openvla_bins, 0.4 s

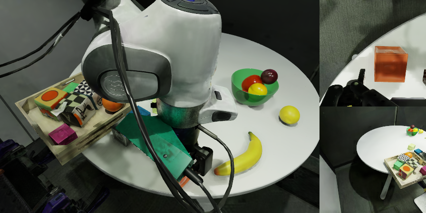R 41 129 463, 2 73 69, -71 -47 52, 87. Camera 492, -3 -73 -69

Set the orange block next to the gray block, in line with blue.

128 129 128 128 128 128 253
